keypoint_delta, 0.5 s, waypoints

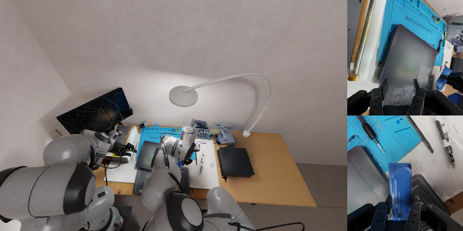R 88 1000 424, -5 99 -10, 76 -3 -64, 38. L -247 940 459, 61 78 12, 77 -62 16, 54. Camera 1086, 2 76 65, 100 -3 0

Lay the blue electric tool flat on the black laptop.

R385506557521497472465501524 L500500500504497501497503499
